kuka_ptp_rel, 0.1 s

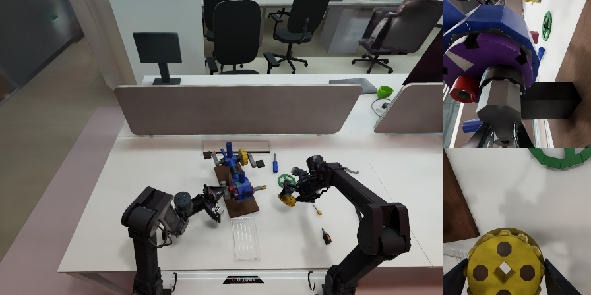R joints 4 94 69 -54 -24 12, 325 -213 91, 12 43 -89, -9 -89 -44, 72. L joints -21 107 26 81 37 91, 345 54 124, 53 -85 -5, -5 2 -100, 17. Camera -120 72 890, 67 0 -74, -1 -100 0

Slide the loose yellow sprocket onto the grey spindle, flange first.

R: PTP_REL {A1 -0.90, A2 1.17, A3 0.98, A4 -1.15, A5 -2.65, A6 1.21}
R: GRIP(31.5)
L: GRIP(0.0)
